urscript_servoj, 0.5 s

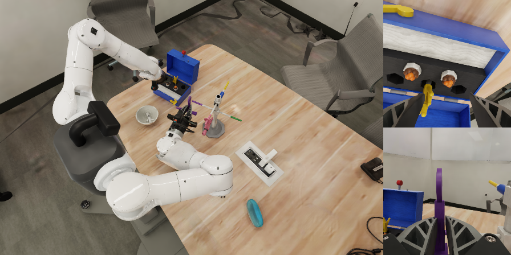R joints -7 -67 -38 -116 60 -29 -75, 431 85 237, 86 51 1, 51 -86 5, 10. L joints -40 -50 83 -101 10 5 -29, 480 387 129, 42 27 -87, -55 84 0, 49. Camera 44 -447 1146, 31 41 -86, 79 -61 0
servoj([-0.1223, -1.1615, -0.6594, -2.0324, 1.0437, -0.5068, -1.3141]) # right
rq_move(225) # right
servoj([-0.7064, -0.8702, 1.4424, -1.7660, 0.1822, 0.0862, -0.5102]) # left
rq_move(102) # left

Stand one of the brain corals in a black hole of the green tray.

servoj([-0.5064, -1.4209, -0.5362, -1.5715, 0.8931, -0.5267, -1.4052]) # right
rq_move(247) # right
rq_move(99) # left
